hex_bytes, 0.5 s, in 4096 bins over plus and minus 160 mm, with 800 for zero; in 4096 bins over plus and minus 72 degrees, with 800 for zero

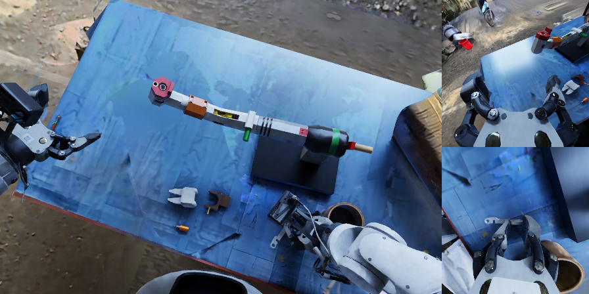R 166 840 81, -39 86 32, 64 1 77, 24. L -278 619 272, 58 32 75, 76 13 -64, 120. Camera 857, 0 95 31, 100 0 0

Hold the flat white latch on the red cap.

86C80C6A480280980EFF175098597C8068047F3730
